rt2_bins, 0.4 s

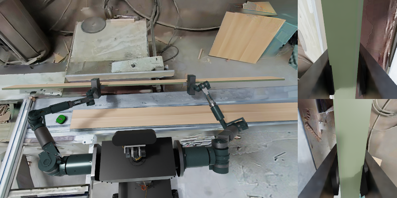R 662 -425 127, 68 -3 -73, 73 -2 68, 15. L 679 327 127, 69 -2 -72, -72 2 -70, 16. Camera -120 -41 1328, 47 -3 -88, -6 -100 0

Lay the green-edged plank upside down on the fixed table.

0 129 145 128 128 128 128 255 129 146 128 128 128 128 255
